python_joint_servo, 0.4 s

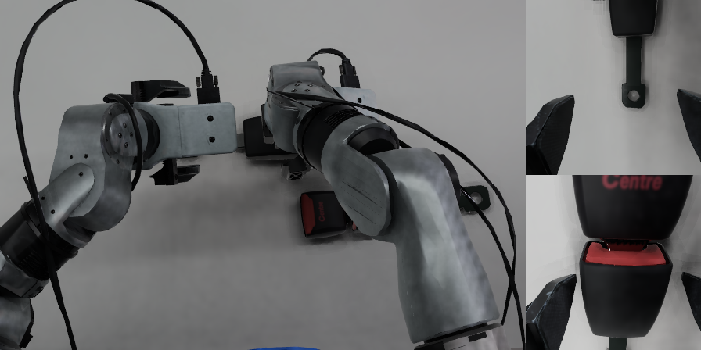R joints -100 -8 137 44 -101 -24 -42, 321 -42 18, 0 2 -100, -100 -1 0, 73. L joints -56 47 -46 -10 5 46 -67, 322 67 91, 22 -39 -89, -97 2 -25, 70. Camera 88 10 964, 20 -2 -98, -10 -100 0
right.servo_j([-1.739, -0.132, 2.383, 0.773, -1.757, -0.419, -0.736])
right.gripper.move(0.073)
left.servo_j([-0.977, 0.816, -0.808, -0.167, 0.091, 0.805, -1.167])
left.gripper.move(0.070)

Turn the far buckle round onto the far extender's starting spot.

right.servo_j([-1.723, -0.092, 2.392, 0.846, -1.759, -0.439, -0.778])
right.gripper.move(0.034)
left.servo_j([-0.972, 0.879, -0.762, -0.169, 0.059, 0.759, -1.201])
left.gripper.move(0.071)
